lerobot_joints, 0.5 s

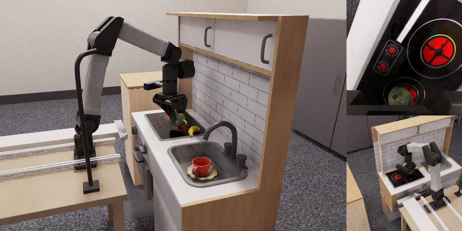R joints 11 105 81 -66 0 -108, 348 26 102, -2 -1 -100, 87 49 -2, 40. Camera 27 -908 491, 29 89 -36, 95 -31 0
{"j1.pos": 11.2, "j2.pos": 105.1, "j3.pos": 80.5, "j4.pos": -66.4, "j5.pos": 0.3, "j6.pos": -108.2, "grip.pos": 54}

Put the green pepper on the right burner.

{"j1.pos": 10.7, "j2.pos": 106.8, "j3.pos": 79.9, "j4.pos": -63.6, "j5.pos": 0.3, "j6.pos": -108.7, "grip.pos": 0}
